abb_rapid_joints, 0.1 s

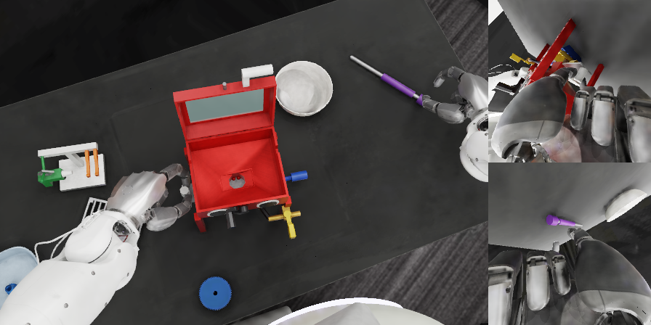R joints 71 -69 -28 81 -46 -40 -15, 499 -476 60, 51 22 -83, -46 88 -5, 31, tips -52 -75 198, -46 -110 198, -24 -75 100, -4 -78 94, 14 -85 84. L joints 89 -43 -43 89 -63 -21 5, 480 67 75, -5 -62 -78, 99 -11 3, 13, tips -42 86 193, -43 108 194, -22 76 100, -2 78 94, 15 87 84. Camera 225 53 964, 29 -11 -95, -37 -93 0
T_ROB_R: MoveAbsJ [71.0,-68.7,-28.4,80.9,-46.0,-39.5,-14.6], vmax, fine, tool0;
T_ROB_R: g_MoveTo 30.6;
T_ROB_R: Set_thumb [-52.0,-74.7,198.4];
T_ROB_R: Set_index [-46.4,-110.2,197.6];
T_ROB_R: Set_middle [-24.3,-75.5,99.8];
T_ROB_R: Set_ring [-4.3,-78.0,93.6];
T_ROB_R: Set_little [14.3,-85.2,84.1];
T_ROB_L: MoveAbsJ [89.2,-42.9,-42.8,89.0,-63.3,-21.1,5.1], vmax, fine, tool0;
T_ROB_L: g_MoveTo 12.7;
T_ROB_L: Set_thumb [-41.6,86.1,193.2];
T_ROB_L: Set_index [-42.8,107.7,194.1];
T_ROB_L: Set_middle [-22.2,76.1,99.9];
T_ROB_L: Set_ring [-2.3,78.2,93.9];
T_ROB_L: Set_little [14.7,87.2,84.1];

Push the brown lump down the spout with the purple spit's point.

T_ROB_R: g_MoveTo 32.5;
T_ROB_R: Set_thumb [-51.6,-75.6,198.1];
T_ROB_R: Set_index [-46.1,-109.4,197.3];
T_ROB_R: Set_little [14.3,-85.3,84.0];
T_ROB_L: MoveAbsJ [89.2,-42.7,-42.7,89.4,-63.3,-21.4,4.6], vmax, fine, tool0;
T_ROB_L: g_MoveTo 31.9;
T_ROB_L: Set_thumb [-46.4,78.0,197.2];
T_ROB_L: Set_index [-45.6,115.4,197.2];
